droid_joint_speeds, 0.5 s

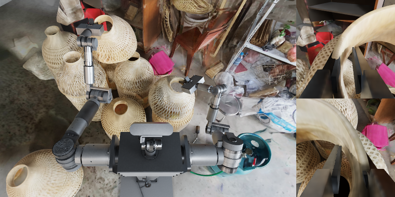R joints 137 -75 -85 -99 48 98 -29, 577 -257 733, 64 53 -56, 68 -73 9, 13. L joints -161 -102 89 -68 9 67 -1, 864 371 1014, 95 -7 -29, -7 -100 0, 11. Camera -142 29 1736, 49 -2 -87, -1 -100 2

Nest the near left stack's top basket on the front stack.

[-0.24, 0.02, -0.02, 0.22, -0.09, -0.26, -0.29, 1.00, 0.00, 0.00, 0.00, 0.00, 0.00, 0.00, 0.00, 1.00]
